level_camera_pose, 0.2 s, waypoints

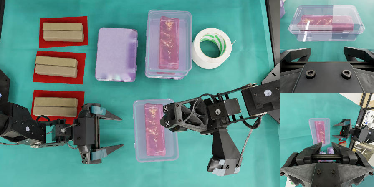R 87 552 45, -56 82 -13, -82 -57 -2, 38. L -42 650 28, 87 49 5, 6 0 -100, 64. Camera 680, 3 98 21, 100 -3 0
R522638261444582487418443498038 L489662257587549505506500400064

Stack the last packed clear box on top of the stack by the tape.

R535651261444582488418443496017 L492664257587549505506500400065
